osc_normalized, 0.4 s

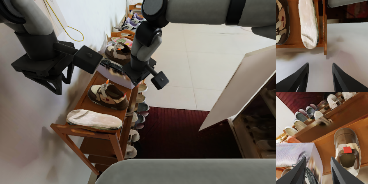R 458 67 124, 24 5 -97, -70 70 -13, 37. L 306 252 245, 1 8 -100, -98 18 0, 36. Base. Camera 65 62 471, 69 2 -72, 0 -100 -2

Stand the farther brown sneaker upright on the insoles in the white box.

done
